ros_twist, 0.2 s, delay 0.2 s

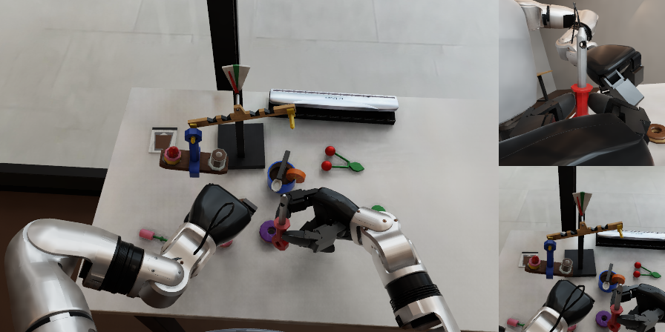R 248 -47 85, -43 89 11, 87 45 -22, 15, tips -12 67 124, -12 90 121, -48 37 56. L 266 46 27, 0 0 -100, 70 -71 0, 43, tips 25 59 123, 28 111 129, 51 42 48. Camera 0 -6 709, 50 1 -86, 1 -100 -1

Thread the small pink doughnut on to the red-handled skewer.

right_twist: {linear: {x: 0.000, y: 0.000, z: 0.000}, angular: {x: 0.00, y: 0.00, z: 0.00}}
right_gripper: {position: 0.000}
right_thumb: {thumb_x: 0.000, thumb_y: 0.000, thumb_z: 0.000}
right_index: {index_x: 0.000, index_y: 0.000, index_z: 0.000}
right_middle: {middle_x: 0.000, middle_y: 0.000, middle_z: 0.000}
left_twist: {linear: {x: 0.001, y: 0.000, z: -0.024}, angular: {x: -0.01, y: 0.02, z: 0.02}}
left_gripper: {position: 0.049}
left_thumb: {thumb_x: 0.000, thumb_y: 0.000, thumb_z: 0.000}
left_index: {index_x: 0.000, index_y: 0.000, index_z: 0.000}
left_middle: {middle_x: 0.000, middle_y: 0.000, middle_z: 0.000}
